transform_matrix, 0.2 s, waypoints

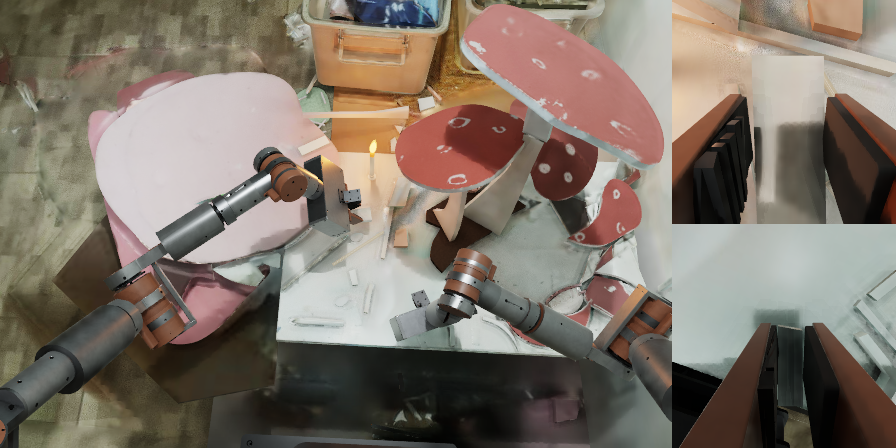R 357 -136 48, 19 6 -98, 37 -93 1, 10. L 583 9 75, 9 -55 -83, -99 -14 -1, 27. Camera 23 14 1201, 43 3 -90, 4 -100 -1
right matrix: 0.909 0.371 0.191 0.357 0.365 -0.929 0.063 -0.136 0.201 0.012 -0.979 0.048; gripper: 0.010
left matrix: 0.117 -0.989 0.085 0.583 -0.824 -0.144 -0.547 0.009 0.554 -0.006 -0.833 0.075; gripper: 0.027

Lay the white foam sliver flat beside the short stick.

right matrix: 0.930 0.311 0.195 0.387 0.305 -0.950 0.059 -0.080 0.203 0.005 -0.979 0.053; gripper: 0.005
left matrix: 0.123 -0.988 0.088 0.580 -0.824 -0.152 -0.546 0.054 0.553 -0.006 -0.833 0.091; gripper: 0.021
